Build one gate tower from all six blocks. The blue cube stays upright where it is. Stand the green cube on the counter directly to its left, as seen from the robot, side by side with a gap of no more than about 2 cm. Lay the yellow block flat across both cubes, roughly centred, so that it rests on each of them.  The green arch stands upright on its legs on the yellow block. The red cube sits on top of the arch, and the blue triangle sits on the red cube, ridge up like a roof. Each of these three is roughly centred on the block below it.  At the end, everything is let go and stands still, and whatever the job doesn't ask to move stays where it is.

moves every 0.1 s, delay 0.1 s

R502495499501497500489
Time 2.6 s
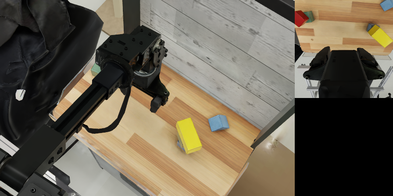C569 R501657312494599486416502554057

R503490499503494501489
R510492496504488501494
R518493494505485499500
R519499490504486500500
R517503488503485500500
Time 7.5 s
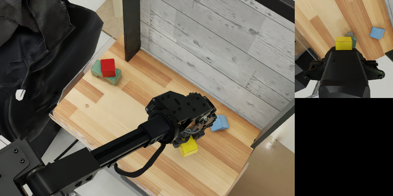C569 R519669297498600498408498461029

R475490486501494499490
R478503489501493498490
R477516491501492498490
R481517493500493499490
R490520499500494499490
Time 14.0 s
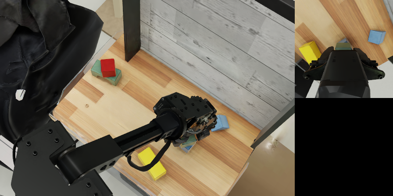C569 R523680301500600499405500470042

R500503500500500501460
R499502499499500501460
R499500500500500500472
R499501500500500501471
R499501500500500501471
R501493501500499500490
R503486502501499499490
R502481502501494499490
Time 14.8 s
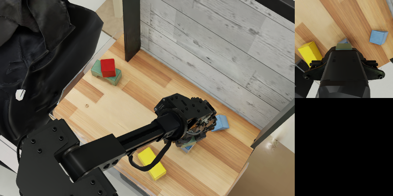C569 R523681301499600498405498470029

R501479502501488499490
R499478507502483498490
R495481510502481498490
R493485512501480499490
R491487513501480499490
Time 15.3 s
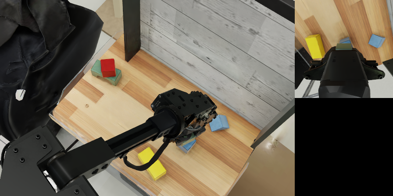C569 R521675301498600497413497450029

R489491511501481499490
R486494508500481500490
R489504507500483500490
R493512506500485500490
R496510503500491500490
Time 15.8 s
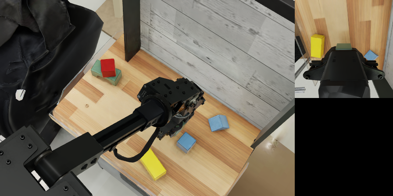C569 R517673306500600498432498426029

R497511501500496500490
R498512501
R498512501
R498510501
R498508501
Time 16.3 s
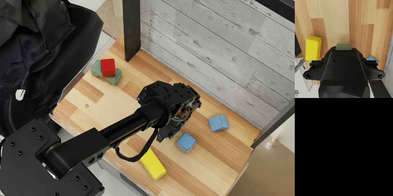C569 R516679306500600498435499424029

R498505501
R498505501
R498506501
R498507501
R498505501
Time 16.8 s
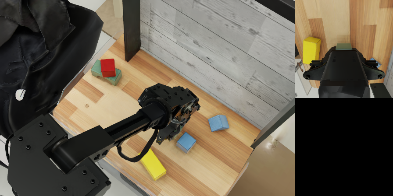C569 R516682306500600498435499424029

R498502501
R499500501
R499500502
R499500502
hold
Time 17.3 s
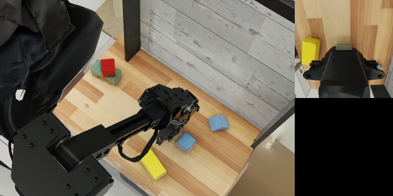C569 R516683306500600498436498423029

hold
hold
hold
R500505499
R499510499
R499512499
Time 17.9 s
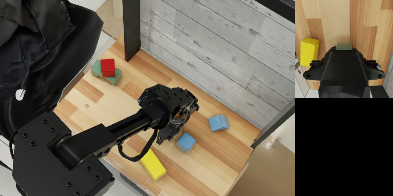C569 R516684306501600498437499422029

R499511499
R499508500
R499506499
R500503500500499500514
R499502499499500500514
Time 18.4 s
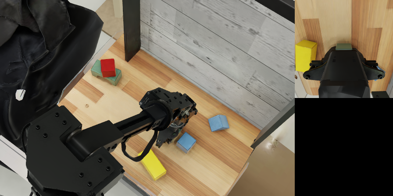C569 R516688306500600498437499422030

R499501499500500500512
hold
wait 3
R502493502
R503487503501500499500
R503479503
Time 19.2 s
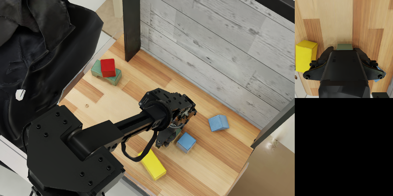C569 R516689306500600497438498422042

R502472503
R504462501502505498500
R505456498502509498500
R496471487502511498500
R487489477502511498500
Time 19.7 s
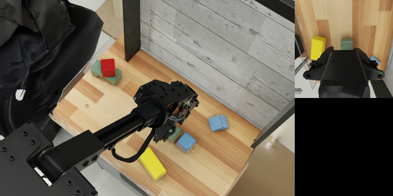C569 R515675305499600497434498425042

R483498472500510500500
R485502476500509499500
R488504480501509499500
R490504483501508499500
R495501489501506499500
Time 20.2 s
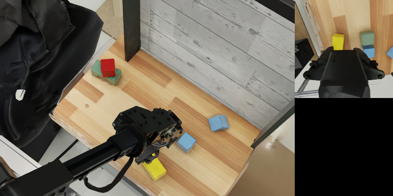C569 R508676293499600497424497435042

R497504494501505500500
R498508496501505500500
R497508497500505500500
R498506497500505500500
R498507497500504501500
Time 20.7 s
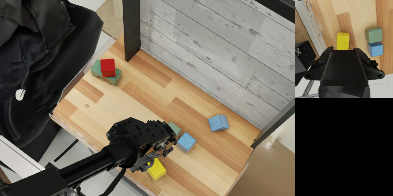C569 R506678290500600498421499439042

R499505498500504501500
R500505498500503501500
R500507499
R500507499
R500504499
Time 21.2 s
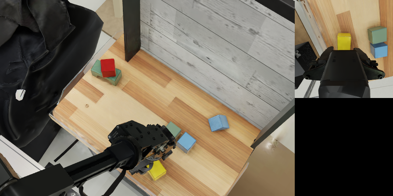C569 R506681290500600498420499440042

hold
hold
hold
R499507501
R498512502500500500500
R497515501
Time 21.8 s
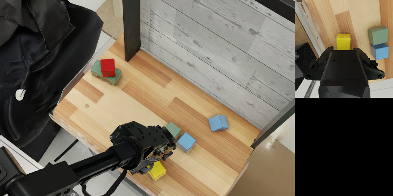C569 R506684290500600499419499441042

R498514500
R498510500
R499505500
R500502500499500500460
R499501501500500499460
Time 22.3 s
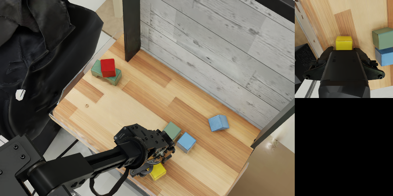C569 R506689290499600498419498442036

R499500501500500499472
R499500501500500500472
R499500501500500500472
R501494502
R503488504501500499490
R504479506501495499490
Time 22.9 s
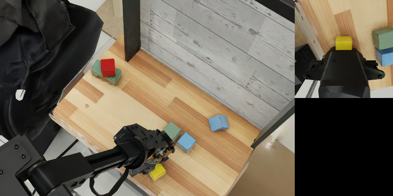C569 R506688290499600498418498442029

R505472506501491499490
R516468516503488499490
R523468523502487499490
R526475522501488498490
R522484518500489498490
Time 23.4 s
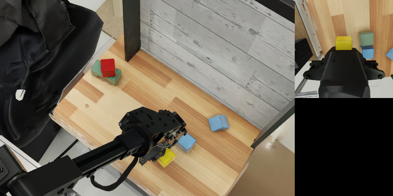C569 R511676296498600498428498431029

R518489514499491499490
R512492509499493499490
R510497508500494499490
R509501508500493500490
R509502507499494501490
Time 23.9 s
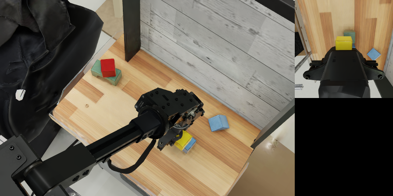C569 R517673302500600499436499423029

R507501506499496500490
R504502503
R502504501
R502505500
R501506500
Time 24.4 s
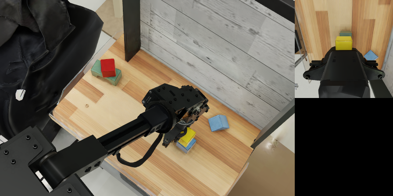C569 R519675303499600498439498421029

R501502500
hold
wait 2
R502505497500497500490
R504510495500497500490
R503512496
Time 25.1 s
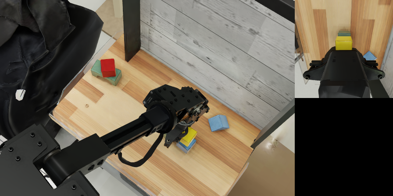C569 R519677304501600499441499419029

R501510498
R502507498
R501506498
R501503498500500500514
R501501498500500500514
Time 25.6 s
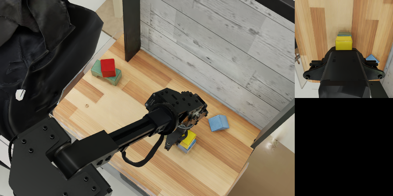C569 R519681304500600498442499418029

R502500498500500500512
R502500498
R501500498
R501500498
hold
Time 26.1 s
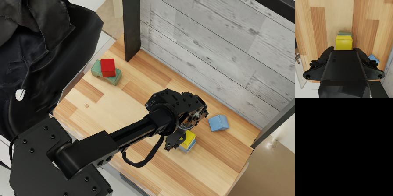C569 R519681303500600498442499418042

R501493501
R503485502501500499500
R502475502501499499500
R502466502501498498500
R496455504502492497500
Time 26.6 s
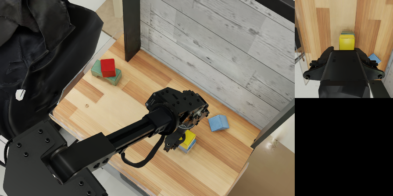C569 R519677302498600496443496418042

R488449504502486498500
R477454514503485498500
R468462525503486498500
R467478529502486498500
R471491528501488499500
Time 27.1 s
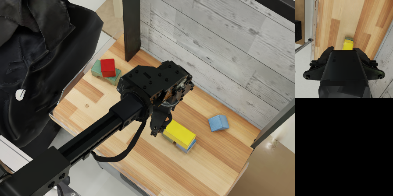C569 R509659307499600497463497407042

R472497527500490500500
R473499528501490499500
R473503528501490499500
R474506529501490499500
R485503519501494499500
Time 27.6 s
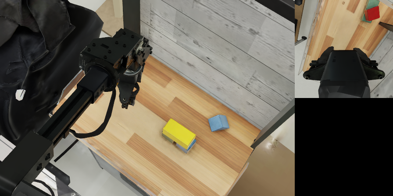C569 R495658319500600498482498402042

R485504519501494500500
R480506525501492500500
R476509529501491500500
R478514529501490500500
R483516526501490500500
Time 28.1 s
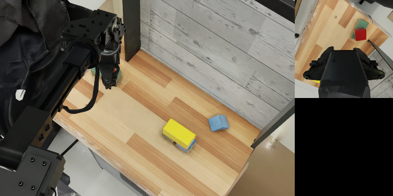C569 R485662330501600498497498400042

R487515521501491500500
R492508513501495500500
R497508510501496500500
R499509511501496500500
R499510510501496500500
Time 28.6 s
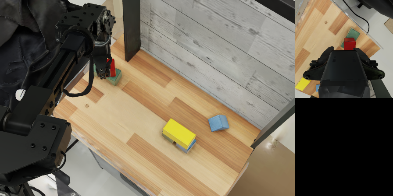C569 R481669337501600498507498400042

R499508509501496500500
R499504507
R499505504
R498505503
R498505501500499500500
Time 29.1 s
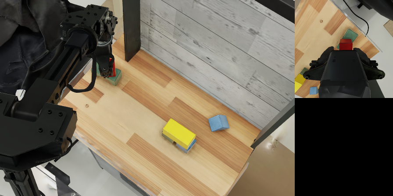C569 R482673339501600499510499401042

R498506500
R497504501
R497502500
R498501501
R498501501
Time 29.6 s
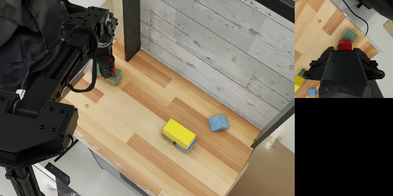C569 R482675339501600499510499401042

R498501500
R498500501
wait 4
R500507500
R500513499499499500500
R500516498
R500516499
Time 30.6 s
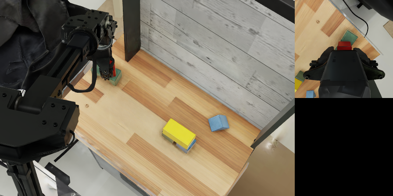C569 R481678339501600499511499401042

R500511499
R500506499
R500502500500500500460
R500501499500500500460
R500501499500500500472
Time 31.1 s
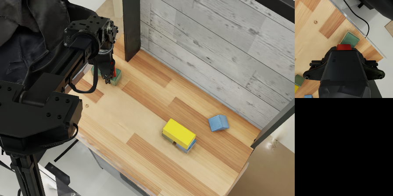C569 R482681339501600499512499401029

R500500500500500500472
R500500500500500500472
R500493501
R500486503501500500490
R495484494501502500490
R490484483500504500490
R493481474501505500490
R498481469502505500490
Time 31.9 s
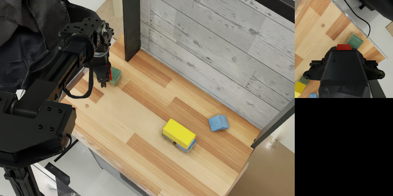C569 R479678335501600498511498401029

R501485478502505500490
R512498484502505500490
R523509484501506501490
R522509486500506502490
R520511500501505501490
